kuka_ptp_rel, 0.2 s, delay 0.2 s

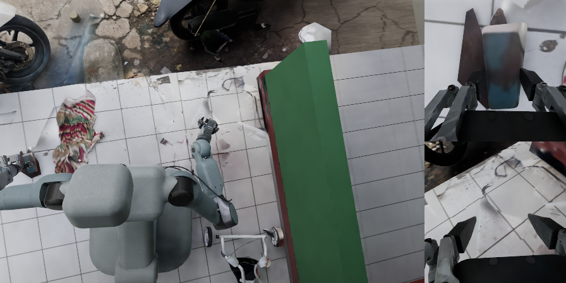R joints -103 54 34 124 64 -27 46, 327 -396 235, 58 -28 -76, -42 -91 0, 81. L joints 89 -14 16 -55 -92 7 20, 77 700 35, 17 4 -99, 25 -97 0, 48. Camera 145 -197 1683, 4 -14 -99, -1 -99 14

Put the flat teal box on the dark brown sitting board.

R: GRIP(81.1)
L: PTP_REL {A1 -0.46, A2 -0.51, A3 0.04, A4 0.55, A5 0.51, A6 0.14, A7 0.02}
L: GRIP(4.6)
